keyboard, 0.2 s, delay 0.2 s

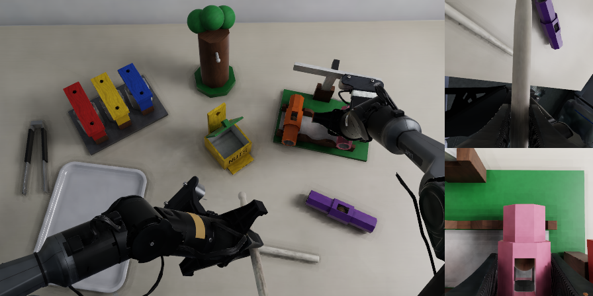R 273 805 417, 9 92 38, 97 0 -23, 38. L 42 650 130, 64 76 7, 67 -60 44, 14. Camera 856, 0 91 41, 100 0 0

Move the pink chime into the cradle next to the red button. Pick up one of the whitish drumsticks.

R> f4 w1 x11 L> x14
